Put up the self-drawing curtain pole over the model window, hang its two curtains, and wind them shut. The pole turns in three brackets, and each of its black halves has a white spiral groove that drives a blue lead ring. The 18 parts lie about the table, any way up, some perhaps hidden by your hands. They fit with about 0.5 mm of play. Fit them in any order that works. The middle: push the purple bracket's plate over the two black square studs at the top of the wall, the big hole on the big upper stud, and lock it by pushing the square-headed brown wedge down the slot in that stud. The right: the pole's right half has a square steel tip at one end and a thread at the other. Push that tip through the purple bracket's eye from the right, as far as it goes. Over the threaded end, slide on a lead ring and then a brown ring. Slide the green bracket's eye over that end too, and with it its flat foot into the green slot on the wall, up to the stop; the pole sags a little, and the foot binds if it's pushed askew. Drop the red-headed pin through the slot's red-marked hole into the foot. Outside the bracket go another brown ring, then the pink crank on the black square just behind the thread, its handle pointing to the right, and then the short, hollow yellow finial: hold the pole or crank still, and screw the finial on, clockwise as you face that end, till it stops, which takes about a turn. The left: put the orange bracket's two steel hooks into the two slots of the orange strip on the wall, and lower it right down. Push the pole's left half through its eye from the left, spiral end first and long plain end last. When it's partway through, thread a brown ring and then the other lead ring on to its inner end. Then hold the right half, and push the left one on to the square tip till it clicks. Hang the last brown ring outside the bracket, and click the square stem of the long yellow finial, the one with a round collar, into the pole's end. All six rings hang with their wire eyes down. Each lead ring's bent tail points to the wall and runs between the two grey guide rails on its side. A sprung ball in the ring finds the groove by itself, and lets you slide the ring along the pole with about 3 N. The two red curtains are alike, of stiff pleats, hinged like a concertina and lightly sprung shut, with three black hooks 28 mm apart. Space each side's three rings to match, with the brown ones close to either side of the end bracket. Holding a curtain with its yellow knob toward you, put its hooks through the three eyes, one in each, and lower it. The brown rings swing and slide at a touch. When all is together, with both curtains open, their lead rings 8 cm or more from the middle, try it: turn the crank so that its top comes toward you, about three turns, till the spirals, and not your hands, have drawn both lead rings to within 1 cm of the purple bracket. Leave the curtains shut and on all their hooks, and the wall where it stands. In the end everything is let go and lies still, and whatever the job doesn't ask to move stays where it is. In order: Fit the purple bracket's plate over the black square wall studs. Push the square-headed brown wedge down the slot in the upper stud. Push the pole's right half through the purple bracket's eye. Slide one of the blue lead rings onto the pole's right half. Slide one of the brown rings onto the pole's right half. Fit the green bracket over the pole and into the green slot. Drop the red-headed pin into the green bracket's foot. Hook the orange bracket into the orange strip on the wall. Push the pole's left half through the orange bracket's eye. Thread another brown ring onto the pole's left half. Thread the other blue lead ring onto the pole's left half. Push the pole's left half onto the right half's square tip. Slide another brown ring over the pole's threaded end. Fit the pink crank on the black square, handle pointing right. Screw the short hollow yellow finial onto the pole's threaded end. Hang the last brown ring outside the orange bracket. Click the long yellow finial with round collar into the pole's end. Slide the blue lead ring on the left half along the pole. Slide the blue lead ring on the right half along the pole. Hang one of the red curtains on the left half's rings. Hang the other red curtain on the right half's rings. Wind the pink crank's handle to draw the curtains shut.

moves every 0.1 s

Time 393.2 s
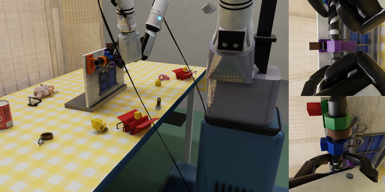C521 R480544510402517511516599495021e545432513 L471545487427542555539591483021e498441422

R499499495 L506497512503502500490
R499500495 L506497512503502500490
R499500495 L506497512503501500490
R499499494 L506497512503501500490
R499499494 L506497512503502500490
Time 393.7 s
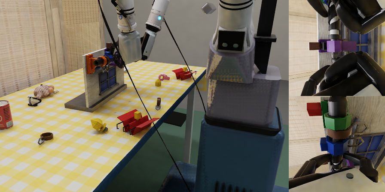C521 R480544510402517511516599494021e545432513 L471545487427541555539591483021e498441422

R499500495 L506497512503502500490
R499500494 L506497512503502500490
R499499494 L506497512503502500490
R499499494 L506497512503501500490
R499500494 L506497512503501500490
R499500494 L506497512503502500490
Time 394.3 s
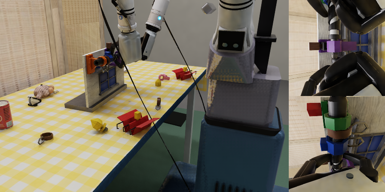C521 R480544510402517511516599494021e545432513 L471545487427541555539591484021e498441422

R499499495498499498490 L505497509502502498490
R499499495498499497490 L504497506502502497490
R499500496499498497490 L503497504501501496490
R500500496498498497490 L501497502500500496490
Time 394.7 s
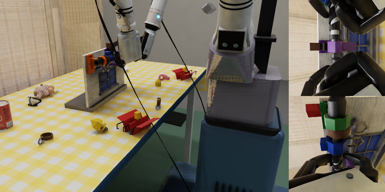C521 R480544510403521511520598492021e545432508 L471544487429544556542589483021e497441421

R500500496 L501498502
R500499496 L501499502
R500499496 L502500502
R500500496 L501500502
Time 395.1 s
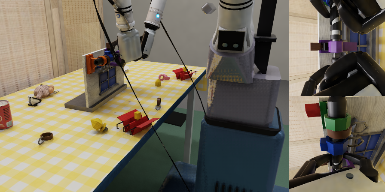C521 R480544510403522510521597492021e545432508 L471544487430545555543589483021e497442421

R499500496 L501499502
R499500496 L501499502
R500500496 L502500502
R500500496 L502500502
R500499496 L502499502
R500499496 L501499502
R500500496 L501500503
R500500496 L501500503
R500500496 L502499502
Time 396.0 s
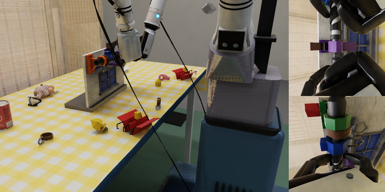C521 R480544510403522510521597492021e545432509 L471544487430545555543589483022e497442421

R500500496501499503490 L502499502500500497490
R500500496502499505490 L501499502499500494490
R500500497501500506490 L501500503499500493490
R500500497501500506490 L501500502498500494490
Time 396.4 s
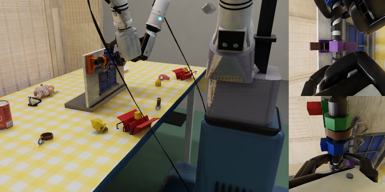C521 R480544510401514509514599496021e546433518 L471544487433551555549585481021e496445421

R500499497501501506490 L502501502498500494490
R500499497501501506490 L502501502498500493490
R500499497501500506490 L502501502498500493490
R500500497502499506490 L501501502498500493490
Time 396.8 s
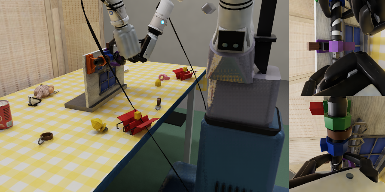C521 R480544510401506511505600498021e547440536 L471544487438558553556580478021e495449424

R500500497501499504490 L501501502499500496490
R500500497 L501501502
R500500497 L501500502
R500500497 L501500502
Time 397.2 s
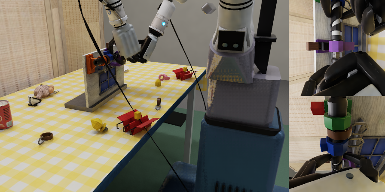C521 R480544510401503511503600499021e547443539 L471544487440560552558578477021e495450425

R500500497 L501500502
R500500497 L501500502
R501500497 L501500502
R501500497 L501500502
R500500497 L501500502
R500500497 L501500502
R500500497 L501500502
R500500497 L501500502
R500500497 L501500502
R500500497501500502490 L501500502500500497490
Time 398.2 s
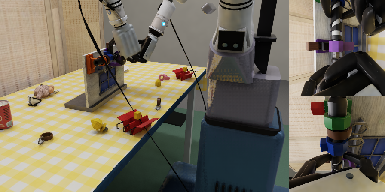C521 R480544510401503511503600499021e547444539 L471544487440561552559578477021e495451426

R500500497502500505490 L501500502499500495490
R500500498502499506490 L501501502498500494490
R500499498502499506490 L502501501498500494490
R500499498502499506490 L502501502498500494490
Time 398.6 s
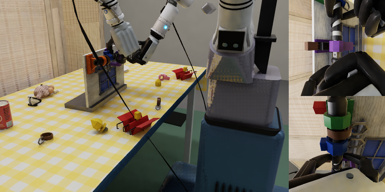C521 R480544510401494511495600502021e546450542 L471544487445567550565572475021e495458430

R500499498502499507490 L502501502498500493490
R500499498503499507490 L502501502498500493490
R500499498503499506490 L502501501498500494490
R500500498501499504490 L502502501499500496490
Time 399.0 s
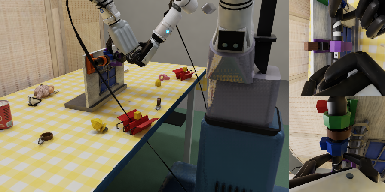C521 R480544510402486510486599506021e544456544 L471544487450572548570566474021e497469438

L502502501
L502502501
L501502501
L501502501
L501502501
L501502501
L501502501
L501502501
L501502501
L501502501
L501502501
L501502501
R501500499499500497490 L502502501500500500490
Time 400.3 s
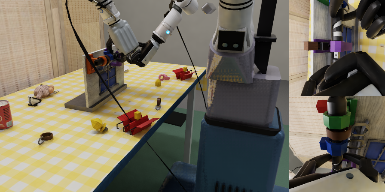C521 R480544510402485510486599505021e545456544 L471544487450572548571566474021e498471440

R501499499497500493490 L503502502
R500499499497500492490 L503502503500501501490
R500500498497500492490 L503502503
R500500498499500498490 L504502505502500504490e488467472
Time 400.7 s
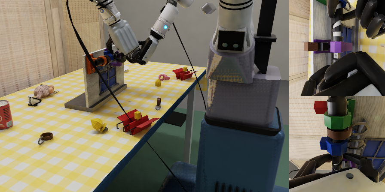C521 R480544510401495511496600502021e545450542 L471544487449572547570567474022e497468438

R500500497500499504490 L505502506503500506490e486460465
R499499496502499507490 L505501508505502508490e491467471
R499499496503499507490 L505501510505502507490
R499499496502499504490 L505502508503501503490
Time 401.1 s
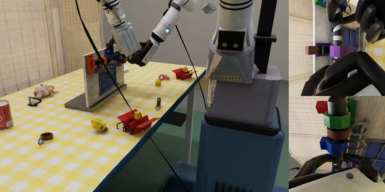C521 R480544510401488511488599505021e544455543 L472544489443564551563574477022e494456428

R500500496 L504501504
R500500497 L502501499
R500500497 L502501499
R500500497 L502501499
R500500497 L502501499
R500500497 L502501499
R500500497 L502501499
R500500497 L502501499
R500500497 L502501499
R500500497 L502501499
R500500497 L502501499
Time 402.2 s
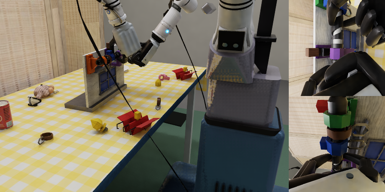C521 R480544509401487511487599506021e544455543 L472544490443564551563575477021e494457429

R500500497 L502501499
R500500497497499494490 L503501501497500493490
R500500496494499487490 L504501503495500487490
R500500496498499499490 L504502504499500498490
R499499496503500513490 L505502505504499510490e493465470
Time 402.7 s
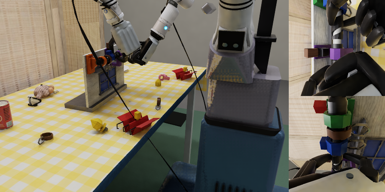C521 R480544509401491512491600504021e545450542 L472544490445568549566571476021e496462434

R499499495502499507490 L504500505503501505490
R499499496498498495490 L504500504500502496490
R500500496498498495490 L505501504499500495490
R500500496 L505501504
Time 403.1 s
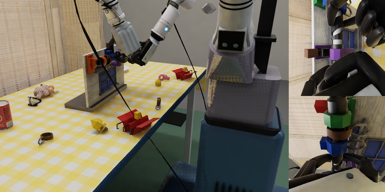C521 R480544509401492511492600504021e545452542 L472544490445568549565571475021e495460433

R500499496 L505500503
R500499496 L505500503
R500499496 L505500504
R500499496 L505500503
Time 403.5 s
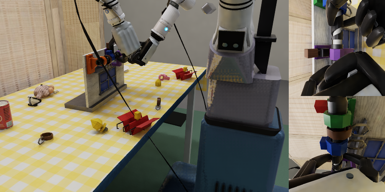C521 R480544509401492511492600504021e545452542 L472544490445567549565572475021e495460432

R500499496 L505500503
R500499496 L505500504
R500499496 L505500503
R500499496 L505500503
R500500496 L505500503
R500499496 L505500503
R500499496 L505500503
R500499497 L504500501
R500499497 L502500498
R500499498 L501500495
R501500498 L502500496
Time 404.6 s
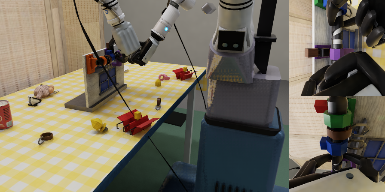C521 R480544509401491511492600504021e545452542 L472544490445567550566572476021e495460431

R501500498 L502501496
L502501496
L502501496
L502501496
